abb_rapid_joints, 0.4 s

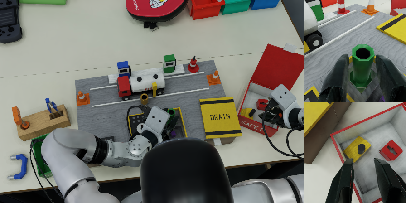R joints -2 -95 31 11 68 9 40, 264 -326 83, 55 34 -76, 53 -85 1, 26. L joints -76 41 -121 -20 -74 -30 44, 288 -47 103, 69 -66 -29, -69 -72 1, 31. Camera -55 55 849, 46 -7 -88, -14 -99 0
T_ROB_R: MoveAbsJ [-2.1,-94.6,30.9,11.1,67.6,8.7,40.3], vmax, fine, tool0;
T_ROB_R: g_MoveTo 25.6;
T_ROB_L: MoveAbsJ [-76.2,40.6,-120.7,-20.2,-74.4,-29.9,44.4], vmax, fine, tool0;
T_ROB_L: g_MoveTo 31.5;

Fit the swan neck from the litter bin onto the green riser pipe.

T_ROB_R: g_MoveTo 25.8;
T_ROB_L: MoveAbsJ [-76.1,46.9,-123.7,-28.4,-68.5,-30.3,48.3], vmax, fine, tool0;
T_ROB_L: g_MoveTo 31.3;
